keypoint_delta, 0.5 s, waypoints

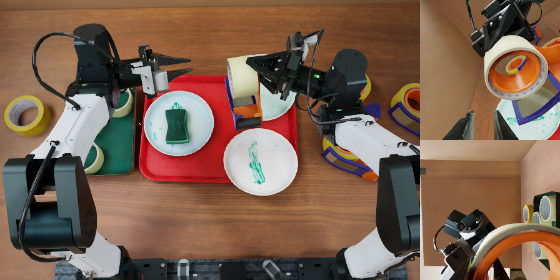R 79 636 385, -93 1 36, 1 100 -1, 18. L -59 631 379, 98 9 20, 10 62 -78, 16. Camera 890, -1 94 33, 100 2 0

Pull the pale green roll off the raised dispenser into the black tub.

R492506488505500509501465508 L502500500501498502502504496
